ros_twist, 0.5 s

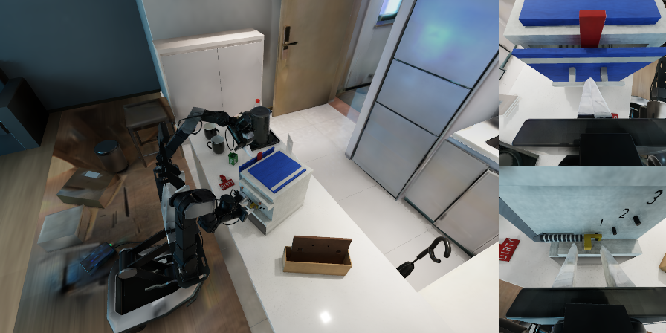R 332 -210 128, 86 28 -43, 31 -95 0, 40. L 434 10 243, 26 -78 -57, -95 -31 0, 0. Camera 87 -825 1055, 27 66 -70, 93 -38 0

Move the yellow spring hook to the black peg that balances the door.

right_twist: {linear: {x: 0.021, y: 0.006, z: -0.016}, angular: {x: 0.00, y: 0.00, z: 0.00}}
right_gripper: {position: 0.040}
left_twist: {linear: {x: 0.000, y: 0.000, z: 0.000}, angular: {x: 0.00, y: 0.00, z: 0.00}}
left_gripper: {position: 0.000}
